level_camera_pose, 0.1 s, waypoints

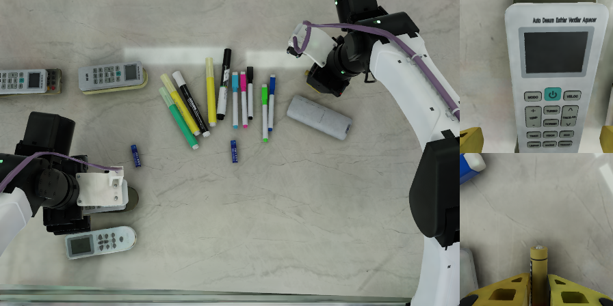R 160 824 315, -27 96 11, 52 4 85, 10. L -275 792 79, 0 100 0, 11 0 -99, 74. Camera 847, -1 98 20, 100 1 0
R540706329473596511552504585010 L431698270500600500511500401074

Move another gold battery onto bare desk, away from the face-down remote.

R531694317477594524567497574006 L432692268492600498512499401074
